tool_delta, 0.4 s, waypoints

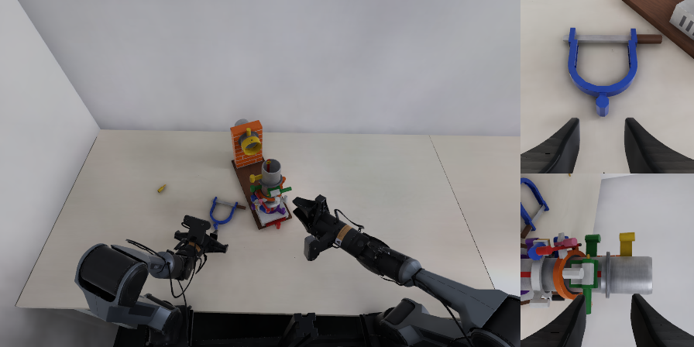R 100 698 372, -70 23 68, -8 -97 25, 34. L -164 878 379, 20 68 71, 96 1 -28, 32. Camera 929, 0 82 57, 100 0 0

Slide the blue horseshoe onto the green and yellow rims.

R501499501500500500499 L500500516500500500494
